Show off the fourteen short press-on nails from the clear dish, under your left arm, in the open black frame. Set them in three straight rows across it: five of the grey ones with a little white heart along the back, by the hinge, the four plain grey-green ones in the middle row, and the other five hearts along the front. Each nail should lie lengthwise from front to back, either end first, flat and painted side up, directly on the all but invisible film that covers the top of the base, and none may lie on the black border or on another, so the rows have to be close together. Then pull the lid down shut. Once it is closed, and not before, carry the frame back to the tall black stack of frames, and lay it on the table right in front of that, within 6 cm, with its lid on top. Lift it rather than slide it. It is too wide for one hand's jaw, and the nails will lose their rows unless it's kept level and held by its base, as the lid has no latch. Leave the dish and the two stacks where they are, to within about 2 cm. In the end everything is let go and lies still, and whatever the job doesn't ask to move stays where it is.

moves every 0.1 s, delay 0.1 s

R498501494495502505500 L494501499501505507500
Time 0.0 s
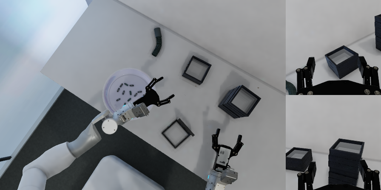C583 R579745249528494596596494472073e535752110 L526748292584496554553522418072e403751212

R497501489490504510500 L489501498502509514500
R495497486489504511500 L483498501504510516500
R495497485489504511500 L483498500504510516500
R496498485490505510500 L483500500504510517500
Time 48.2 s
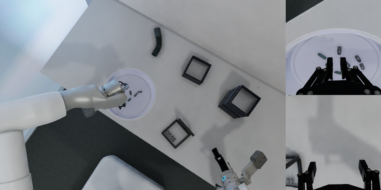C583 R576765225509592537563523426073e583710121 L475781283500600500450500587013e411679256

L499506502500501500500
L498508501500502500500e506496500
L499508501e507495500
L499504503
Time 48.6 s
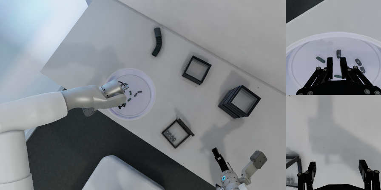C583 R576765225509592537563523426073e583710121 L474784283500600500451500587013e412678256

L500501502
hold
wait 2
L499506501
L499511502
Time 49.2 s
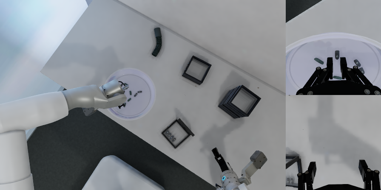C583 R576765225509592537563523426073e583710121 L474785284500600501452499588013e413678256

L498511500
L499508500
L499506499
L498506498
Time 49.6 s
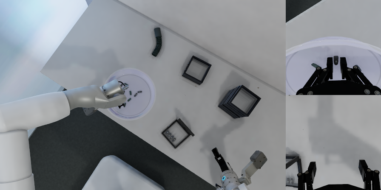C583 R576765225509592537563523426073e583710121 L474788284500600501452499588013e413680257

L498506498500500500495
L498505498500500501495
L497505498
L496504499
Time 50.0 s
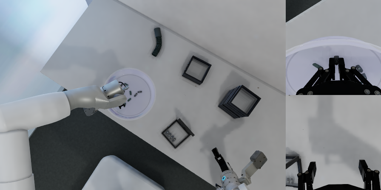C583 R576765225509592537563523426073e583710121 L474789284500600501452499588006e414680257

L496504499
L496504499
L497498499500500501508
L498492498
L506481494499498500500
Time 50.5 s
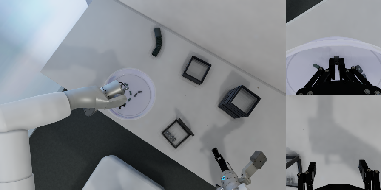C583 R576765225509592537563523426073e583710121 L474788284499600501452499588006e414679257

L514472492500497499500
L522474489501498499500
L527479485
L529482483501499500500
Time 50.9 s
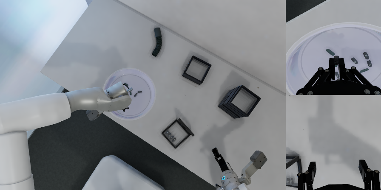C583 R576765225509592537563523426073e583710121 L480780279500600500448500585006e416674256

L530485483
L529489482501499500500
L529490482501498500500
L529492482
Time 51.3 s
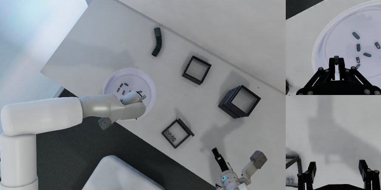C583 R576765225509592537563523426073e583710121 L492774271500600500445500584006e425670255

L530494482501499500500
L530495482500498501500
L530496482e524504496
L530497482501499500500e522507496
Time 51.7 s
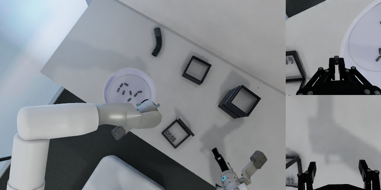C583 R576765225509592537563523426073e583710121 L504772264499600500443499582006e436668253

L531499478500498499500
L530500478500498500500
L530501478
L530502478501499500500
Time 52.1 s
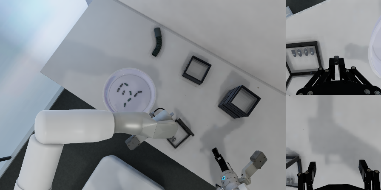C583 R576765225509592537563523426073e583710121 L516772255499600500440500580006e446670250

L529505477501498500500
L528507476500498500500e522518492
L526508477e519521494
L516506483
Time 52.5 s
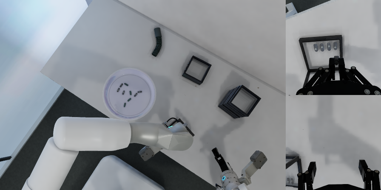C583 R576765225509592537563523426073e583710121 L527774247499600501438498578006e456673246

L512507487499499500500
L512509490
L512510488500499500500e509517496
L509508490e505517498
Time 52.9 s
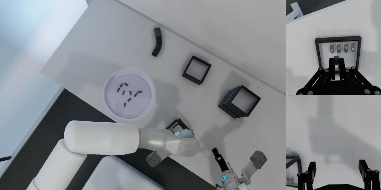C583 R576765225509592537563523426073e583710121 L533777242499600501437499578006e461678244

L508507490499498500500
L505504494
L503504497
L502505498
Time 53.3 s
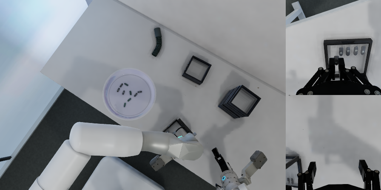C583 R576765225509592537563523426073e583710121 L535779239499600501436499576006e463683243

L502507498500499500500
L502507498e499511501
L502508498500498500500e499512501
L501505497
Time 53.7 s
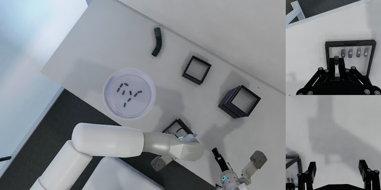C583 R576765225509592537563523426073e583710121 L536782238499600501435499576006e464685242

hold
hold
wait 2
L500504501
L501507502
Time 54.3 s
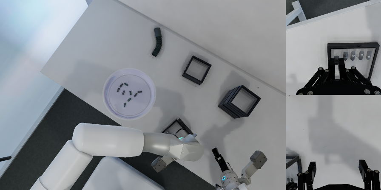C583 R576765225509592537563523426073e583710121 L536783238499600501434499575006e464687242

L501507501
L501505499
L500503499500501500514
L500501499500501500506
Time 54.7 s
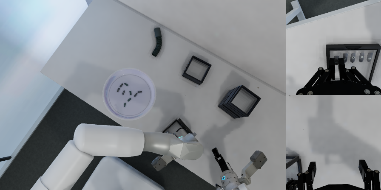C583 R576765225509592537563523426073e583710121 L537785238499600501434499575008e464688242

hold
hold
hold
hold
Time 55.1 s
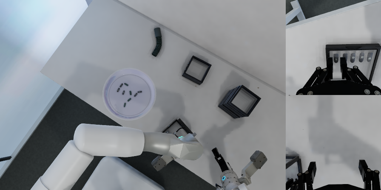C583 R576765225509592537563523426073e583710121 L536785238499600501434499575013e464688242

hold
L499494501
L497489502
L489483513e484492512
L482479520e477488516
L477481525500498499500
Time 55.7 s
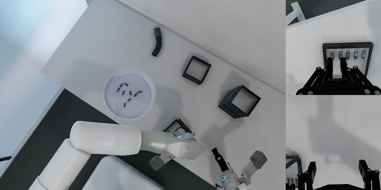C583 R576765225509592537563523426073e583710121 L533781240499600500435499576013e461686244

L475485526
L474487527
L474490527
L473492527
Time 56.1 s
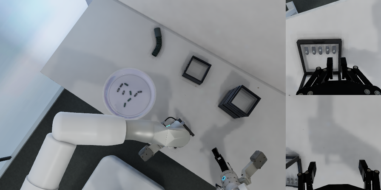C583 R576765225509592537563523426073e583710121 L523775249500600500434500575013e450681250

L472493527e475488508
L472494527e475489507
L472495528501498500500
L472496527
